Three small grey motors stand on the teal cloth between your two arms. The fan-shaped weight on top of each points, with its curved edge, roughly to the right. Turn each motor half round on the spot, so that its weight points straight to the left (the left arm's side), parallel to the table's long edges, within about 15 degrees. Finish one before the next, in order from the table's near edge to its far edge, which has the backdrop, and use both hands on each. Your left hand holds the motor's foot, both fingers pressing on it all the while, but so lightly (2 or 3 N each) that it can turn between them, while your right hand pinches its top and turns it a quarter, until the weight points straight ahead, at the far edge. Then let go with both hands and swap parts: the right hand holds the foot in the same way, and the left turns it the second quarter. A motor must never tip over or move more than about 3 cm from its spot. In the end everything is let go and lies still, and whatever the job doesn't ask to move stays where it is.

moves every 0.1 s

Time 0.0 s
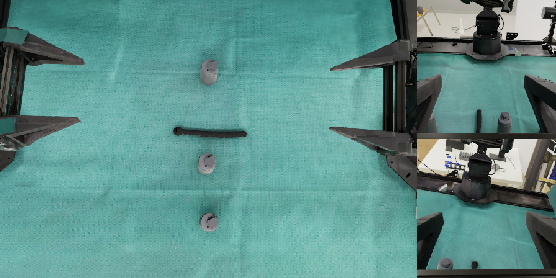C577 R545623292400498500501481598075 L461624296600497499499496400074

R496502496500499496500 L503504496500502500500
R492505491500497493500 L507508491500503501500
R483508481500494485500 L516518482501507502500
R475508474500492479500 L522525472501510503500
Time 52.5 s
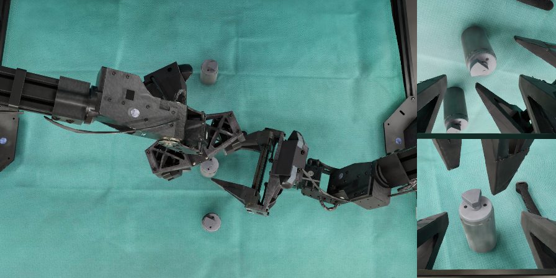C577 R511681281408532522527511596065 L504673283529596499590474534065

R517473506479497487500 L494478539514528468500
R511480521477502486500 L492485541519530468500
R503490533470508485500 L491495542526530471500
R498496536463512485500 L491500543530528473500
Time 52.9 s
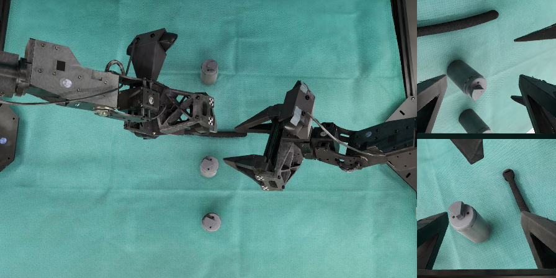C577 R515674290416553513537538585065 L501670295562579502578439488065

R492497536459518485500 L490507541535527476500
R490498536458522484500 L490510540537524478500
R488498530461522484500 L490513538540523482500
R490499521475516487500 L495508527526512489500
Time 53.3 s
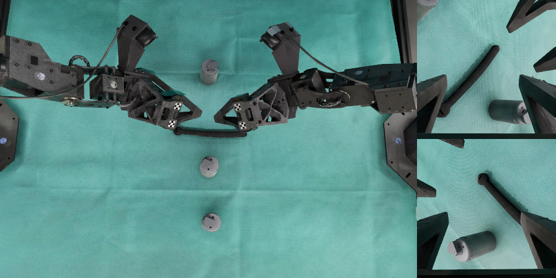C577 R514674303428569504563563546065 L497673306580560508552438441065

R491502524478516483500 L494512527526509490500
R489504529476522478500 L492520529534512491500
R488504538473529473500 L491525535542513491500
R488503538478533471496 L492527533541511492494
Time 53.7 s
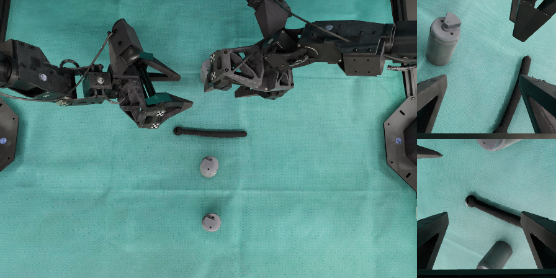C577 R512675315447585498585553503065 L495678315588544515534462414065

R489502534483534470500 L493527529538508493494
R490502528490533472500 L496525523529505493494
R490502524496532474500 L497523519521502493500
R491501516500524481500 L498519513512500494500
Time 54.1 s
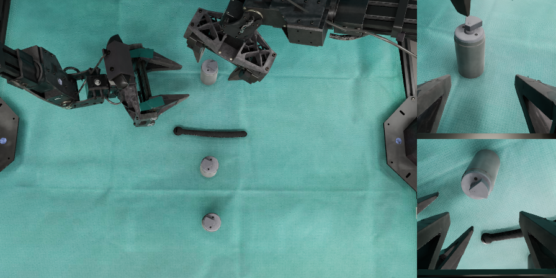C577 R510677327482598500586516451062 L494686323594527521523496403057

R492500509502517487500 L499515510506498495500
R494501501502508493500 L499507506503499497500
R496502496501501496500 L500501504
R496501493 L500500504
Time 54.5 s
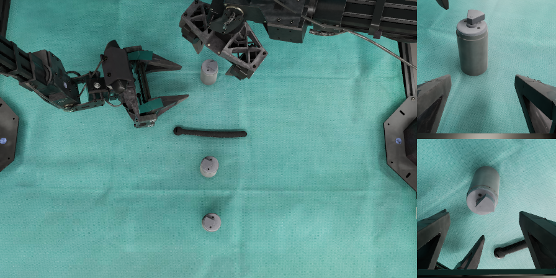C577 R511678330491600503580509440062 L494688323595523521523498403057

R496500493 L500500505
R495498494 L500500504
R494498494 L500500504
R496499495 L500500504
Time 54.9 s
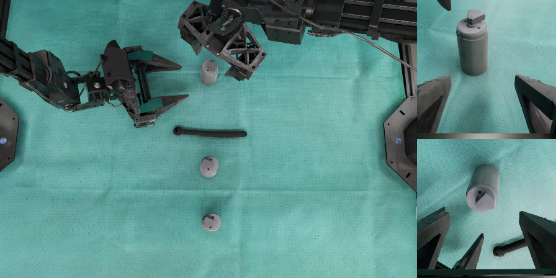C577 R510677330491600503580509441062 L494688323595523522523498403057

R497500496 L500500505
R497500496 L500500505
R497501496 L500500504
R497499496 L500500504
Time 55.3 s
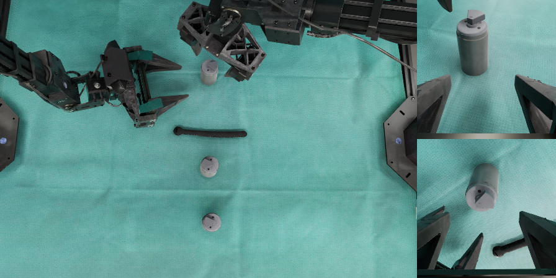C577 R510678329491600503580509441062 L494688323595523522523498403057

R498500497 L500500504
R498500498 L500500504
R498500499 L500500504
R498500499 L500500504
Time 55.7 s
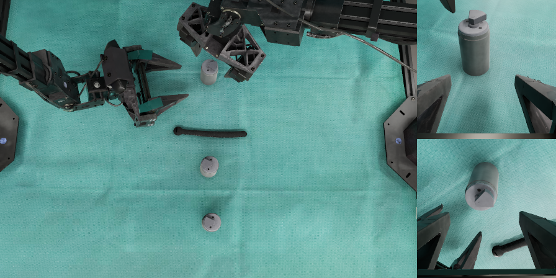C577 R510678329491600503581509441062 L494688324595523522523499403057

R498500499 L501500502
R498499499
R498499499
R499499498
R498499498
R499500499
R499500498
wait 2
R498502499 L503502502
R497505499 L507504504
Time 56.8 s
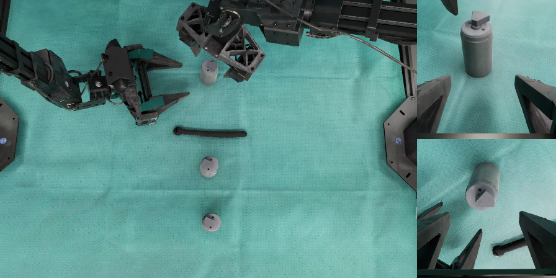C577 R510678329491600503581509441062 L495688324595523523523499403057

R496509500500499498500 L513508507500500501500
R494511501 L518509510
R495514500499499497500 L520510511
R496514500499499497500 L522509512499499501500
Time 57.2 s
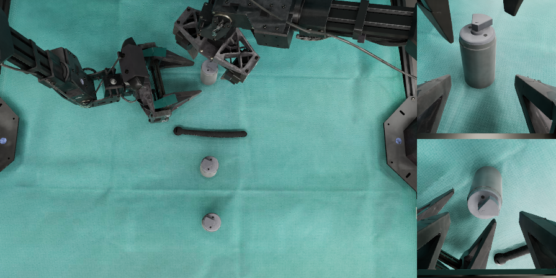C577 R508682330494600502581506442062 L501691327595523522523499403057

R497514500499499497500 L522508511499500500495
R497514500499499497500 L523506510500500499495
R498511500 L518504508500499498495
R498507500499499498500 L514502506500499498495
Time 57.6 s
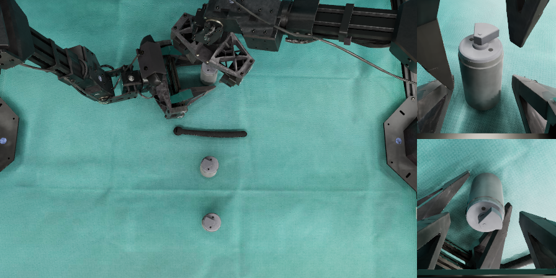C577 R508687330497600501581503442062 L508694330595522523523500403051

R499503500500499499495 L508501503499500499495
R499501500500499500495 L504499501499500499495
R499500500500499500495 L501499501499500500495
R499500499500500500495 L501498501499500500495
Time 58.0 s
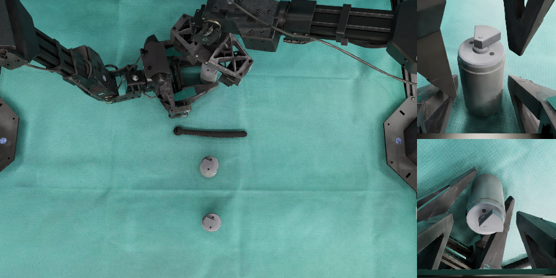C577 R508688330498600501581502442056 L510694330595522523523500403044

R499500499500500500495 L501498501499500500495
R499500499500499500495 L500497502499499499495
L500497502499499499495
L501497501500500499495
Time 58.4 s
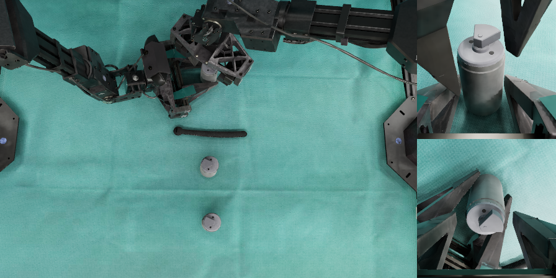C577 R508688330498600501581502442051 L510694330595522523523500403037

L501497501500500499495
L500497501499500499495
L500497501499500499495
L500497502499499500495
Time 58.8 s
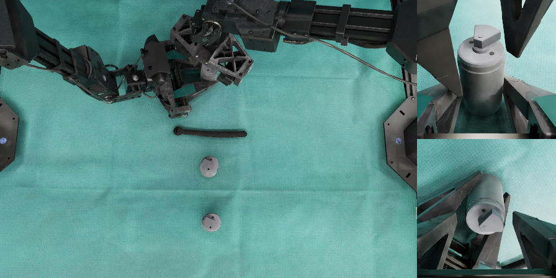C577 R508688330498600501581502442050 L510694330595522522523500403032

L500497502499499499495
L500497501500500499495
R500499500 L499499501499500500509
R501498501 L499500500
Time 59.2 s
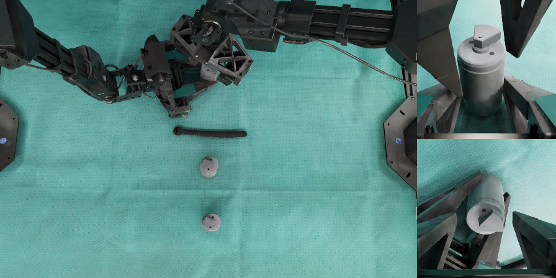C577 R508688330498600501581502442050 L510694330595522522523500403032

hold
hold
hold
hold
hold
